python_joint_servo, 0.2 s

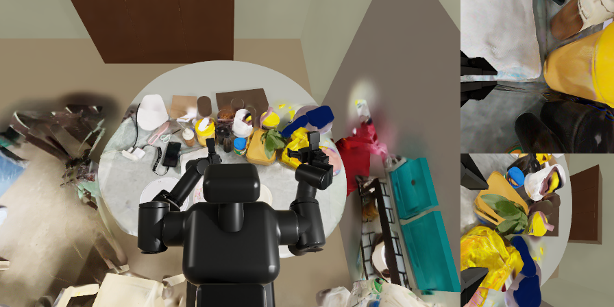R joints 1 -6 -16 -132 33 71 62, 457 -333 258, 77 22 -59, 25 -97 -4, 107. L joints -21 11 -36 -77 67 39 58, 503 92 27, 50 8 -86, 17 -99 1, 9. Camera -171 5 1330, 48 -1 -87, -1 -100 0
right.servo_j([0.016, -0.103, -0.284, -2.301, 0.572, 1.236, 1.081])
right.gripper.move(0.107)
left.servo_j([-0.373, 0.194, -0.625, -1.347, 1.162, 0.687, 1.004])
left.gripper.move(0.009)

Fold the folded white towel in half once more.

left.servo_j([-0.323, 0.228, -0.608, -1.454, 1.177, 0.663, 1.007])
left.gripper.move(0.000)
